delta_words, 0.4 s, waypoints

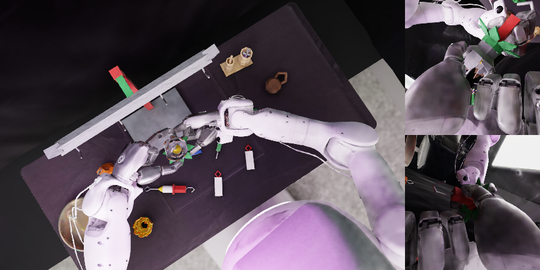R -65 843 19, -53 1 -85, 83 -21 -52, 14, tips -47 -82 193, -45 -105 193, -27 -77 97, -7 -80 91, 11 -88 81. L -74 777 19, 86 47 20, -24 3 97, 66, tips -56 58 196, -57 137 197, -27 77 97, -6 80 92, 12 87 83. Camera 1045, 0 100 8, 100 0 0

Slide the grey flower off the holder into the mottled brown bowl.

R right 0 tipaway 0 close 14t500500500 L left 1 ccw 1 close 29t502505500i502495500
